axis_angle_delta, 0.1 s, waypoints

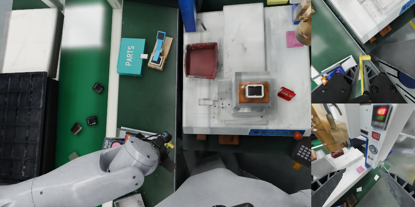R 248 -507 239, 72 39 -58, 47 -88 0, 82. L 144 104 69, 7 -12 -99, -85 -53 0, 9. Camera 136 -40 829, 20 15 -97, -31 -93 -21

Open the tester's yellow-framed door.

left position: -4.0 -0.4 -0.4; rotation: -0.44 -0.14 -0.89 31.6; gripper: 0.7
